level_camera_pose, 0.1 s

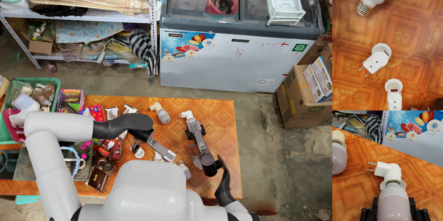R 137 1199 486, -17 47 87, 94 -18 28, 50. L -113 1116 368, -10 99 11, -53 4 -85, 54. Camera 1240, 0 90 43, 100 0 0
R534800371483547587594482528050 L472779342490599511447504415054

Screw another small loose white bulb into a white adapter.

R534801371483547587594482528039 L471781342485598511449502414054
